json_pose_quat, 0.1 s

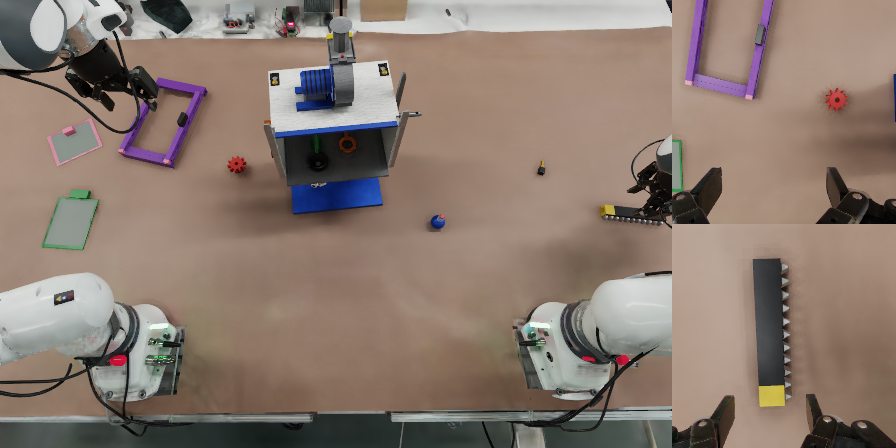R 321 -767 85, 0 1 -100, -99 12 0, 60. L 436 452 333, 0 0 -100, 0 -100 0, 84. Camera -51 23 935, 35 0 -94, 0 -100 -1
{"right": {"position": [0.321, -0.767, 0.085], "rotation": [0.002, -0.661, 0.750, 0.002], "gripper": 0.060}, "left": {"position": [0.436, 0.452, 0.333], "rotation": [0.001, -1.000, -0.001, -0.002], "gripper": 0.084}}

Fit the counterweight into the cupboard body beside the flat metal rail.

{"right": {"position": [0.320, -0.768, 0.059], "rotation": [0.000, -0.661, 0.751, 0.003]}, "left": {"position": [0.436, 0.453, 0.333]}}
